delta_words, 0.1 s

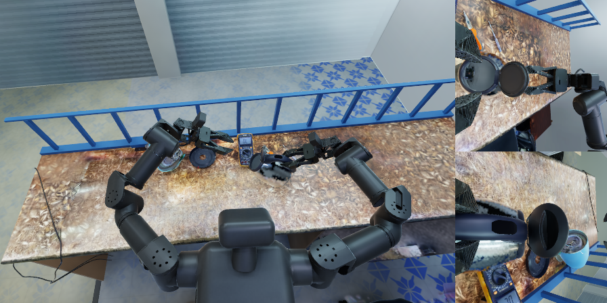R 233 1019 619, -83 55 4, 5 -1 100, 30. L -4 911 637, 89 46 -3, -4 1 -100, 40. Camera 1226, -2 83 56, 100 3 0

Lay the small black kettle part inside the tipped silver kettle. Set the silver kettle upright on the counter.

R right 15 down 6 near 3 tipleft 3 close 30 L right 0 close 1
